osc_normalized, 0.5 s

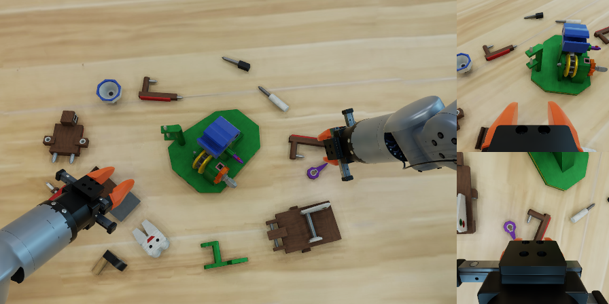R 344 -185 75, 25 25 -94, 94 17 29, 30. L 302 163 137, 59 -47 -66, -62 -79 0, 31. Camera 138 1 756, 30 -2 -95, -8 -100 0

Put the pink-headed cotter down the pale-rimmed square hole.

[0.051, -0.152, -0.030, -0.285, -0.108, 0.319, 0.34, 0.002, 0.000, 0.002, 0.000, 0.000, 0.000, 0.30]
